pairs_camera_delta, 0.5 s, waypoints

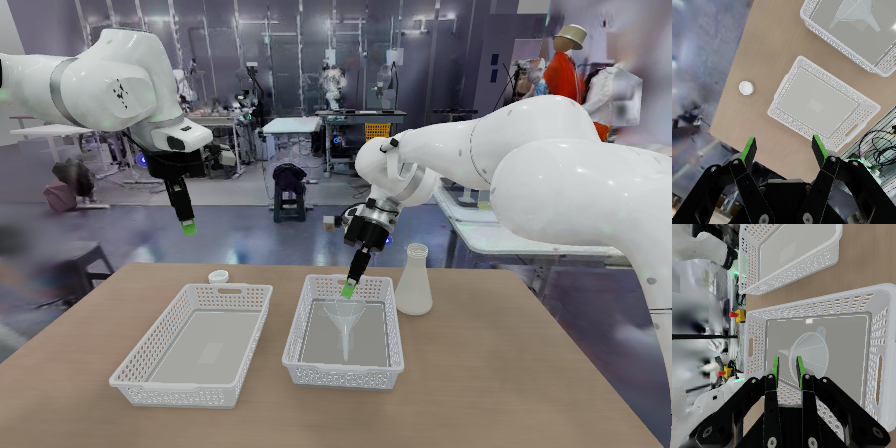R 26 152 744, -40 88 -25, 1 28 96, 32. L -308 -2 688, 0 84 54, 49 47 -73, 88. Camera 532, -1 -92 -39

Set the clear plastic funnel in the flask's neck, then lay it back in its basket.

R: position x=-6 y=+11 z=-2 rotation rx=+0.5 ry=+0.3 rz=+0.2 grip=-32
